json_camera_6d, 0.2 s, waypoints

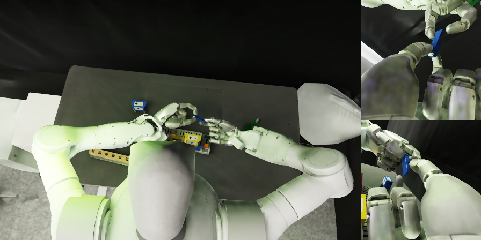R 95 6 1044, -87 -35 -33, 46 -37 -81, 26, tips -50 -73 198, -48 -108 198, -29 -73 101, -9 -77 96, 10 -85 87. L 60 -14 1027, 97 21 9, 14 -86 48, 9, tips -40 87 191, -42 105 191, -23 80 98, -2 81 92, 15 86 84. Camera 1199, 1 -35 -94
{"right": {"position": [0.095, 0.006, 1.044], "rotation": [-0.164, 0.861, -0.482, 0.458, -0.366, -0.810], "gripper": 0.026, "thumb": [-0.050, -0.073, 0.198], "index": [-0.048, -0.108, 0.198], "middle": [-0.029, -0.073, 0.101], "ring": [-0.009, -0.077, 0.096], "little": [0.010, -0.085, 0.087]}, "left": {"position": [0.060, -0.014, 1.027], "rotation": [-0.181, 0.457, 0.871, 0.143, -0.864, 0.483], "gripper": 0.009, "thumb": [-0.040, 0.087, 0.191], "index": [-0.042, 0.105, 0.191], "middle": [-0.023, 0.080, 0.098], "ring": [-0.002, 0.081, 0.092], "little": [0.015, 0.086, 0.084]}}

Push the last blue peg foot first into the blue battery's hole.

{"right": {"position": [0.094, 0.005, 1.042], "rotation": [-0.172, 0.860, -0.480, 0.459, -0.361, -0.812], "gripper": 0.000, "thumb": [-0.046, -0.082, 0.194], "index": [-0.044, -0.098, 0.193], "middle": [-0.029, -0.073, 0.101], "ring": [-0.009, -0.077, 0.096], "little": [0.010, -0.085, 0.087]}, "left": {"position": [0.060, -0.014, 1.027], "rotation": [-0.181, 0.456, 0.871, 0.144, -0.864, 0.482], "gripper": 0.000, "thumb": [-0.040, 0.087, 0.191], "index": [-0.042, 0.105, 0.191], "middle": [-0.023, 0.080, 0.098], "ring": [-0.002, 0.081, 0.092], "little": [0.015, 0.086, 0.084]}}
